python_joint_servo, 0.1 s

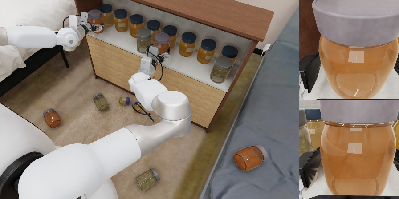R joints 18 69 -83 70 88 29 43, 803 -40 497, 99 16 -1, 16 -99 0, 86. L joints -20 -40 74 -75 -99 -8 -36, 797 396 487, 94 20 -29, 21 -98 0, 86. Camera 6 -415 1171, 53 29 -80, 51 -86 3
right.servo_j([0.307, 1.204, -1.454, 1.227, 1.540, 0.510, 0.758])
right.gripper.move(0.086)
left.servo_j([-0.351, -0.696, 1.290, -1.311, -1.731, -0.146, -0.623])
left.gripper.move(0.086)

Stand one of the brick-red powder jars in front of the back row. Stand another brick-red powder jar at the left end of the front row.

right.servo_j([0.267, 1.205, -1.404, 1.205, 1.500, 0.493, 0.748])
right.gripper.move(0.066)
left.servo_j([-0.342, -0.706, 1.290, -1.293, -1.729, -0.159, -0.617])
left.gripper.move(0.066)
